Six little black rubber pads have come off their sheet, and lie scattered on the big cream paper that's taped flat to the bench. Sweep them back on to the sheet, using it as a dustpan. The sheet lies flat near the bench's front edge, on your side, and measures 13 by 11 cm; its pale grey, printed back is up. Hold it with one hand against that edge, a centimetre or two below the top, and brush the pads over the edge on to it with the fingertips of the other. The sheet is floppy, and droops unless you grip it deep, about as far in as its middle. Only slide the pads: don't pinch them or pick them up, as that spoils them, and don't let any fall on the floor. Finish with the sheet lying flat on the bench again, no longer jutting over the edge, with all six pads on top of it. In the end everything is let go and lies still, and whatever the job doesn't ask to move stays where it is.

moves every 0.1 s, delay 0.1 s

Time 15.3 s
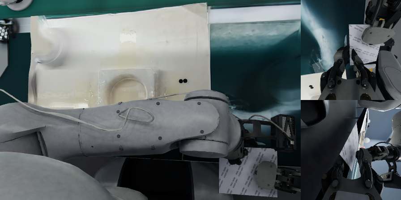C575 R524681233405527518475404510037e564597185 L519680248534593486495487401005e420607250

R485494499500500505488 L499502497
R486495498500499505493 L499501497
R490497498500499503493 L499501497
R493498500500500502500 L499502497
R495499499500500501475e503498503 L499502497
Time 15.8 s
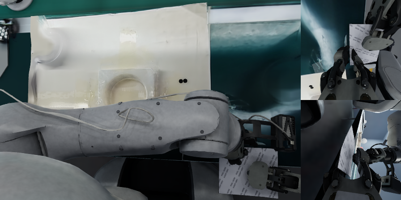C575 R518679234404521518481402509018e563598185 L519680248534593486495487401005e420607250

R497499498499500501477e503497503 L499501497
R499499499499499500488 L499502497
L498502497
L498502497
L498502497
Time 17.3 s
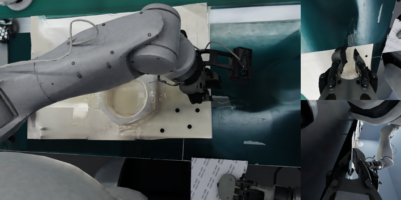C575 R498677225403515518485401501002e555599176 L497673282533592480490482402017e406602265

R466503491504502504499 L494503490499509500500e496495506
R469508494505501504499 L498503489500506500500e497496505
R476511499504501503499 L499501493500504500500
R480511506504504503499 L500499497
R486508505503502502499 L501498500
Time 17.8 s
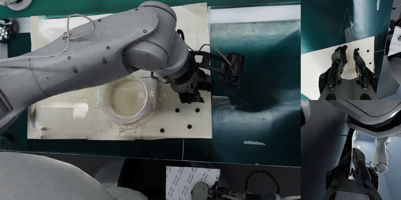C575 R485681221402509518490401494002e538608168 L495674278531592475479481404017e404601266

R489506506502503502499
R495503502
R498502499
R500501498
R500501498
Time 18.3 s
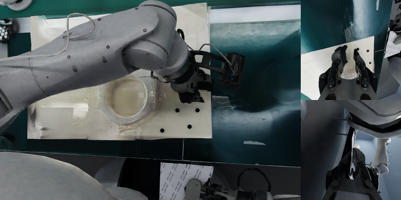C575 R482682223402508521491401493002e530612168 L495674278531592475479481404017e404601267

R500501498
R500501498
R500501498
R500501498
R500502501500499500499
R500503503
R500502504
R500500503
R500500503
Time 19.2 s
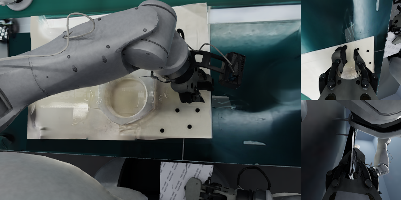C575 R482683224402508520491401493002e531613169 L495674278531592475479481404017e404601267

R500500503
R500500504e510498504
R501500503e512498504
R501500502
R501500503
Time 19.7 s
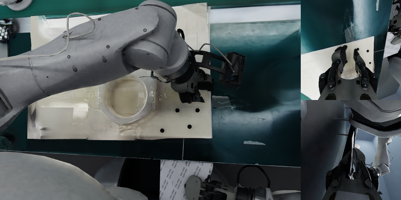C575 R482683225402508520491401493002e532612170 L495674278531592475479481404017e404601267

R500500504
R500500504e510498504
R500500500
R500500500
hold
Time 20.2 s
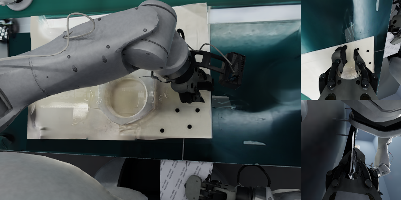C575 R482683225402508520491401493002e533612171 L495674278531592475479481404017e404601267

hold
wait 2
R500500499 L499509496
R500500498 L499517492
Re501499499 L497517489500502500500
L497512490
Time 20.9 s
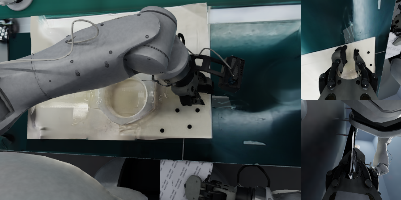C575 R482683225402508520491401493002e532613170 L495678276531592475479481404017e403602266

R500499499 L495506482500505500500
R500498499 L492503473500507501500
R500498500e508496500 L491502468500505500500
Re508497501 L491502468
R500499500 L493502469500488500500
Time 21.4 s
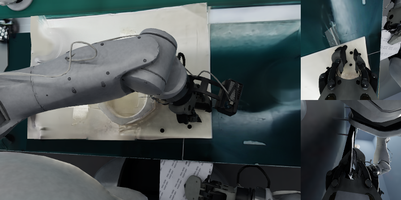C575 R482682225402508520491401493002e532612170 L492679264530592473473481406017e399606262

R500499502 L495502470500477501500
Re508498503 L498501467499477500500
Re508498502 L500501467499479500500
L502502465499489500500
L503501464
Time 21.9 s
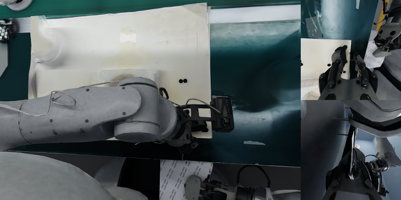C575 R482682225402508520491401494002e533612170 L493679250537592486508482402018e391614254

L501501467499508500500
L500501467499515500500
L499502473500512501500
L499502476500508501500
L498500485500504500500
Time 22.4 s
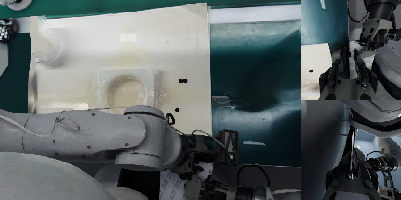C575 R482682225402508520491401493002e534612170 L493679237535592480493481402018e392615252

L498498491
L498491495
L498484498
L499482519e499489517
L499484542e499484524
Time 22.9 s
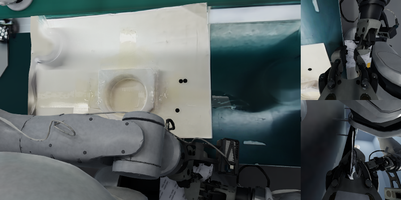C575 R482682225402508519491401493002e534612170 L493673239534591478491480402019e392613255

L495491563
L491497567501498501500
L490500569501497501500
L490499569501497500500
L489499569
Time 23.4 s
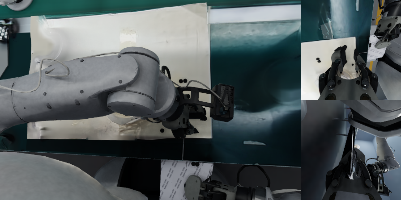C575 R482682225402508520491401493002e534612170 L490672267534592479492481402019e393606264

L489499569
L491498568500497500500
L492497567500497500500
L493500551500496500500
L494503534501495500500
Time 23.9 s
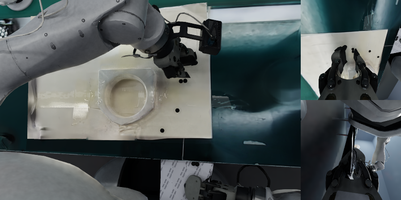C575 R482682225402508520491401493002e534612170 L486672298535592480496481402019e397598270

L497505507500496500500
L499505491500497500500
L500504488
L498503495
L498501500
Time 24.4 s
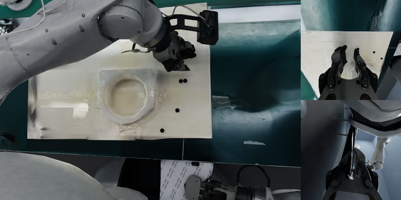C575 R482682225402508520491401493002e534612170 L486673298536591482500481402019e397598271

L498501501
L498501501
L498501500
L498501500
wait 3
L500508496
L501516492
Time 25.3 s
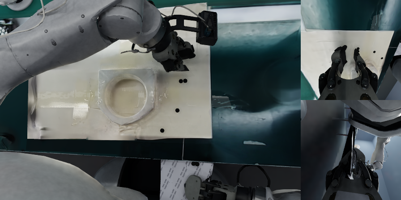C575 R482682225402508520491401493002e534612170 L486674298536591482500481402019e397599270

L501517489
L502512489500499501500
L503505481500497500500
L504502471500496500500
L503502466499496500500
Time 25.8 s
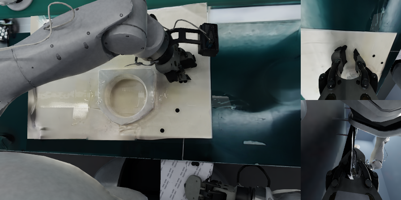C575 R482682225402508520491401493002e534612170 L487679291537592485505482402019e395602267

L504502466499497500500
L504502466
L503502466e494513486
L502502466499504500500e496512487
L503501465499507500500
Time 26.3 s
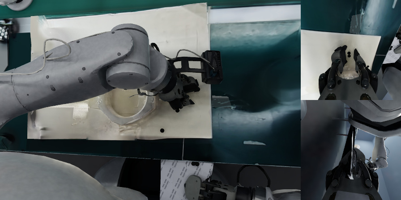C575 R482682225402508520491401493002e534612170 L488679275537592485506481402019e391608262

L501502466500509500500
L500502466500510500500
L499502467500508500500
L499501466500507501500
L498501466499505501500
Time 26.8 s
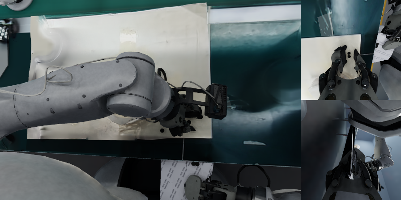C575 R482682225402508520491401493002e534612170 L489679259534592480492482402019e390611258

L498501467499503500500
L498502468
L498501467
L498501468500500500500
L498501469500498500500
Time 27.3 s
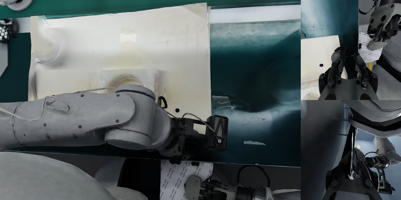C575 R482682225402508520491401493002e534612170 L488679244534592479490482402019e388614254

L498501473
L498501476
L499500485
L499498489
L499490492e501495508
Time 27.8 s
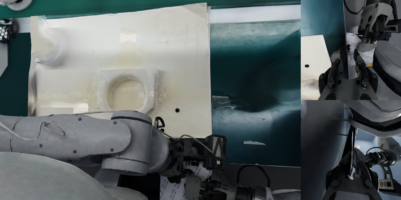C575 R482682225402508519491401493002e534612170 L487679237535592482493483402019e387615252

L499484495e501493512
L499482520
L499484549
L496490570
L492496575
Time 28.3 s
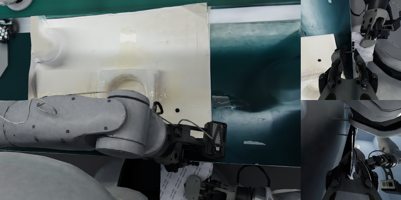C575 R482682225402508520491401493002e534612170 L487672250534591478490481402019e387610259

L490499578
L491499577
L493500561
L495501545500497500500
L499503514
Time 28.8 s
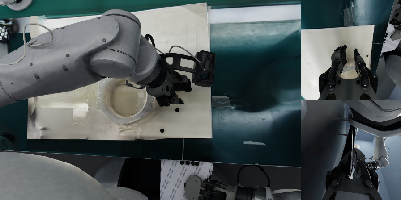C575 R482682225402508520491401493002e534612170 L482673281534592479492481402019e387604266

L501504492500497500500
L502503487
L500502493
hold
hold
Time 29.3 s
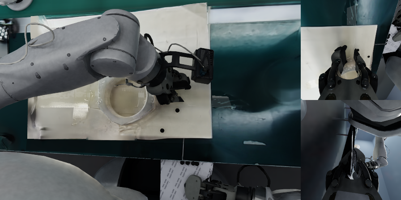C575 R482682225402508520491401493002e534612170 L483674279535592481495481402019e387604266

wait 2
L500509496
L500517492
L499518489
L500512489
L501505481
L501502472
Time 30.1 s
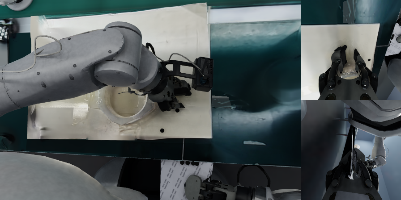C575 R482682225402508520491401493002e534612170 L483679273535592481495482402019e386607263

L500502466
L500502467499499500500
L500501467
L499502466
L499501466
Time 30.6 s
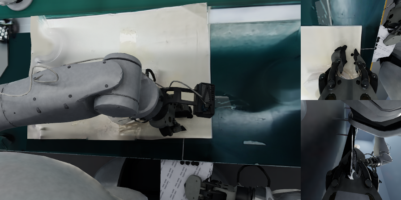C575 R482682225402508520491401493002e534612170 L483679258536592481497481402019e384611258

L499501466
L499502467500502501500
L499502467500503501500
L499501468499503500500
L499501468499503500500
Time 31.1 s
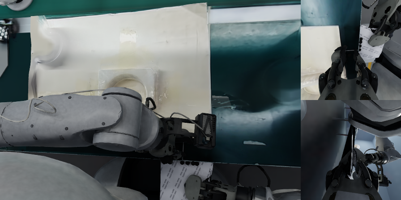C575 R482682225402508520491401493002e534612170 L483679244535592480494481402019e382613255

L499501474
L499501476
L499500484
L499498490
L499490499
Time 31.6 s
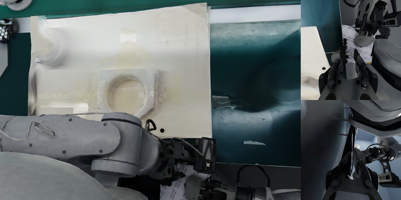C575 R482682225402508520491401493002e534612170 L483679235535592480493481402019e382614253

L499484503
L499481524e498489517
L499482542500498500500e497485522
L491488556502492500500
L485493556501487500500
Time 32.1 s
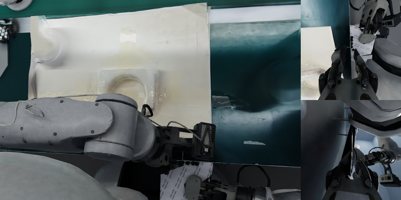C575 R482682225402508520491401493002e534612170 L480671250536592482499481402019e379611257

L482498547500487500500
L485500540500489500500
L489505520500494500500
L492509505
L496507498
